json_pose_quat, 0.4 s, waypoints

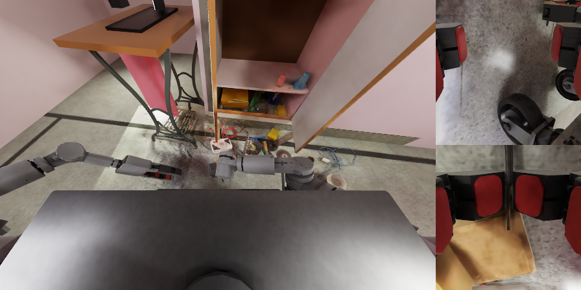R 453 -25 8, 14 2 -99, -15 99 0, 2. L 395 287 169, 6 -68 -73, -5 -73 68, 106. Base. Camera 139 1 931, 54 0 -84, 0 -100 0
{"right": {"position": [0.453, -0.025, 0.008], "rotation": [0.071, -0.075, 0.995, 0.006], "gripper": 0.002}, "left": {"position": [0.395, 0.287, 0.169], "rotation": [0.365, 0.930, -0.012, 0.035], "gripper": 0.106}, "base": [0.000, 0.000, 0.000]}

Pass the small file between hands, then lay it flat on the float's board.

{"right": {"position": [0.438, -0.026, 0.052], "rotation": [0.072, -0.075, 0.995, 0.007], "gripper": 0.000}, "left": {"position": [0.395, 0.288, 0.169]}, "base": [0.000, 0.000, 0.001]}
